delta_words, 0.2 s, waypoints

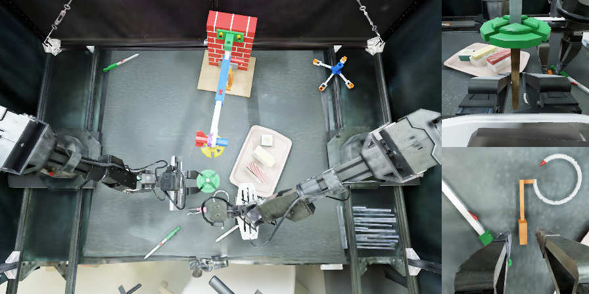R 64 845 -1, -25 97 0, -3 -1 100, 23. L -30 781 79, 96 27 1, 0 2 -100, 10. Camera 877, 1 97 23, 100 -1 0

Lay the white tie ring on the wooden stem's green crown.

R left 2 down 16 away 2 tipleft 1 close 1 L left 1 tipaway 0 close 10
